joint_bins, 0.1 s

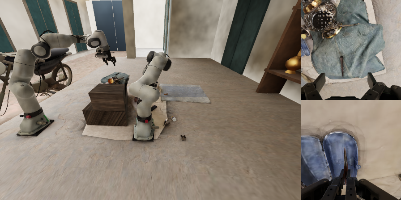R joints -32 46 35 -97 -22 105 19, 532 -493 32, -48 5 -88, -13 -99 2, 9. L joints -31 27 -24 -69 22 108 140, 537 -60 415, 29 -8 -95, 26 97 0, 88. Camera -814 -565 745, 87 5 -49, 5 -100 0

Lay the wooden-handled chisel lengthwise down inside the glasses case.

128 128 128 128 128 128 128 0 128 128 128 128 128 128 128 255
